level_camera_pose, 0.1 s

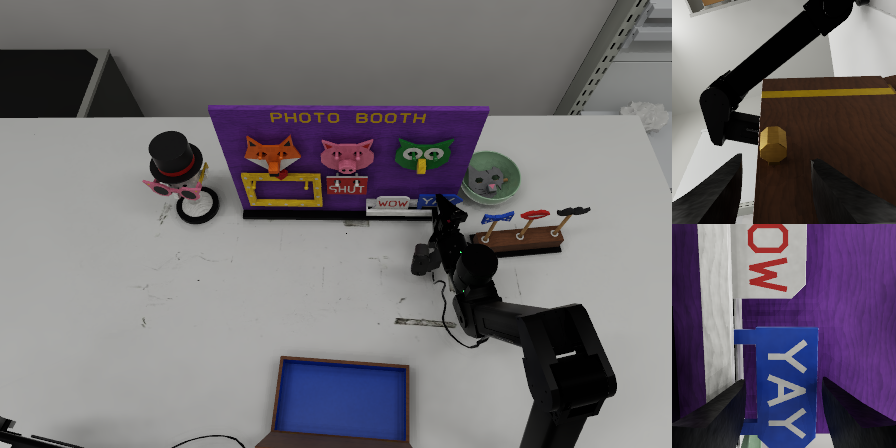R 198 815 504, -19 1 98, -1 -100 0, 46. L -46 755 18, 98 -7 20, 2 97 25, 38. Camera 908, -1 87 49, 100 1 0
R550704376481501598499400500046 L488689255598493520502597525038

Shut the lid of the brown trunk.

R550704375481500598499400500046 L489689255598493520502597525038
